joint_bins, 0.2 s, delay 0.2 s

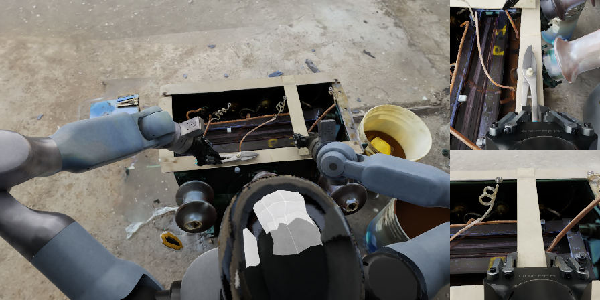R joints -152 -17 105 127 115 -10 57, 512 -259 658, 72 -2 -69, -3 -100 0, 46. L joints 118 50 -73 -107 -74 17 29, 439 26 661, 7 -54 -84, -100 -2 -7, 13. Camera -36 66 1545, 50 -6 -86, -11 -99 0

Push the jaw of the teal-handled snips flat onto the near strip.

128 128 128 128 128 128 128 13 128 128 128 128 127 128 128 0
